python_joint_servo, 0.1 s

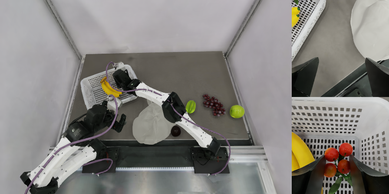R joints 54 154 140 -20 25 15, 460 206 83, 78 36 -51, 41 -91 0, 42. L joints -41 30 41 -47 -2 -1, 155 185 187, 64 -49 -60, -61 -79 0, 87. Camera -163 18 963, 49 3 -87, 0 -100 -3
right.servo_j([0.934, 2.680, 2.450, -0.349, 0.436, 0.261])
right.gripper.move(0.042)
left.servo_j([-0.709, 0.518, 0.713, -0.825, -0.041, -0.015])
left.gripper.move(0.087)

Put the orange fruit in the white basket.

right.servo_j([0.927, 2.688, 2.443, -0.252, 0.376, 0.190])
right.gripper.move(0.000)
